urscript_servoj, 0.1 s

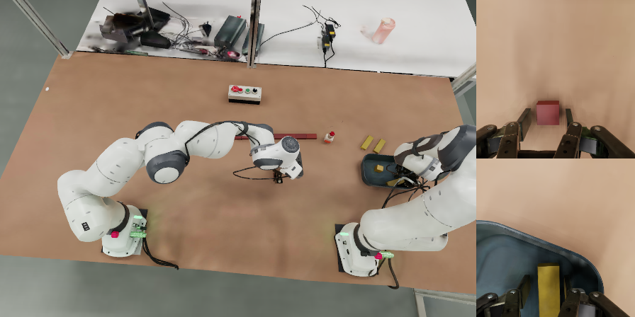R joints -6 11 -30 -155 0 160 34, 297 -772 19, -12 -5 -99, -93 -36 13, 48. L joints -54 57 -21 -76 23 127 4, 276 -158 12, -1 0 -100, -99 -11 1, 48. Camera -141 14 1178, 39 1 -92, 8 -100 2
servoj([-0.1046, 0.1976, -0.5197, -2.7042, 0.0036, 2.7995, 0.5984]) # right
rq_move(117) # right
servoj([-0.9431, 0.9881, -0.3702, -1.3321, 0.4024, 2.2123, 0.0761]) # left
rq_move(117) # left

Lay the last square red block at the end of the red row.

servoj([-0.1044, 0.1859, -0.5217, -2.7109, 0.0018, 2.7959, 0.5999]) # right
rq_move(130) # left
